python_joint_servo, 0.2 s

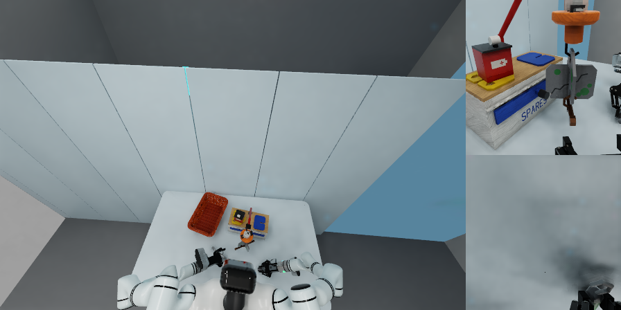R joints 22 85 -155 -50 -33 -49 -136, 200 -172 18, 2 69 -72, -100 3 0, 19. L joints -1 -87 153 89 -12 18 -11, 240 52 124, 45 -77 -45, -86 -51 0, 62. Camera -67 14 1340, 68 2 -73, 5 -100 2
right.servo_j([0.379, 1.484, -2.709, -0.871, -0.583, -0.848, -2.372])
right.gripper.move(0.019)
left.servo_j([-0.011, -1.518, 2.665, 1.547, -0.201, 0.318, -0.188])
left.gripper.move(0.062)

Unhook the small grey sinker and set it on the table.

right.servo_j([0.376, 1.479, -2.710, -0.879, -0.584, -0.845, -2.374])
right.gripper.move(0.000)
